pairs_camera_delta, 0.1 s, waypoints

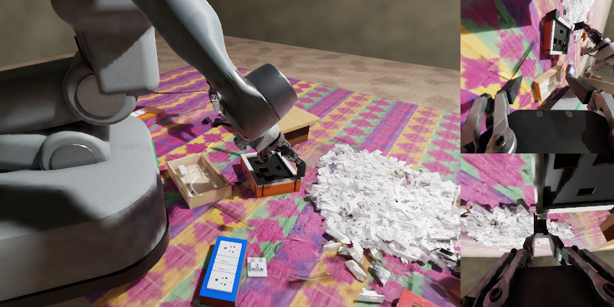R 232 30 1016, 68 52 52, -24 -50 83, 28. L -43 -182 1262, 24 95 -21, 22 -26 -94, 85. Camera 663, 0 -86 -51

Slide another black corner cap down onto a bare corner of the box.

R: position x=-2 y=+11 z=+6 rotation rx=-0.2 ry=-0.1 rz=+0.1 grip=-28 | L: position x=+0 y=+0 z=-1
